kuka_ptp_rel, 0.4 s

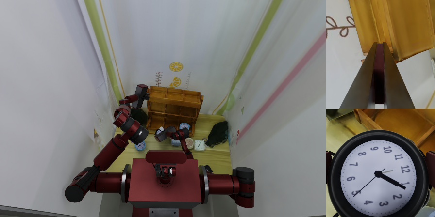R joints 123 -109 -110 -87 2 88 -11, 469 27 107, 49 36 -80, 60 -80 1, 86. L joints 137 -130 98 95 42 -33 28, 625 127 411, 69 -40 -60, -52 31 -80, 0. Camera -183 18 1401, 57 -1 -82, 1 -100 2

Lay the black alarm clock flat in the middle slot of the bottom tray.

R: PTP_REL {A1 -0.01, A2 -6.39, A3 1.19, A4 4.57, A5 -24.42, A6 -1.79, A7 25.16}
R: GRIP(45.2)
